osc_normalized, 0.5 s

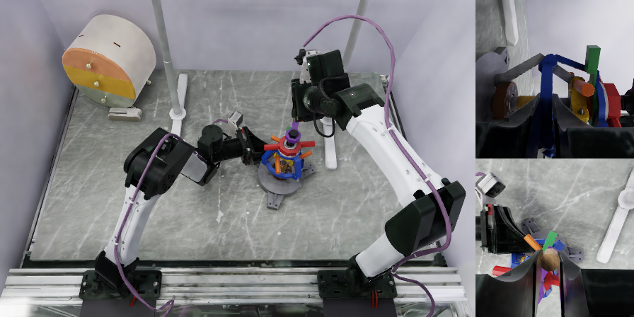R 382 -144 253, 67 21 -71, 27 -96 -3, 18. L 356 -95 99, 27 -96 0, 1 0 100, 12. Camera -175 42 954, 51 -4 -86, -1 -100 4

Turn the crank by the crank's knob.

[-0.124, -0.115, 0.000, 0.012, -0.002, -0.003, 1.00, -0.004, 0.000, 0.007, -0.005, -0.006, -0.005, 1.00]
